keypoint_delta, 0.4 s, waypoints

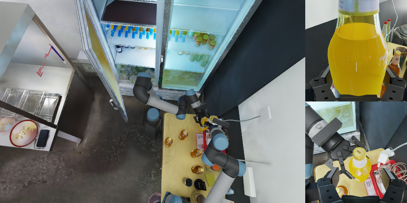R 413 1113 274, 21 82 54, 93 1 -37, 62. L 432 1317 335, 46 34 -82, -88 0 -48, 67. Camera 1695, 0 93 37, 100 0 0

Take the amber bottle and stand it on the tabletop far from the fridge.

R521583555496500502504501498 L500500500535500519465500480
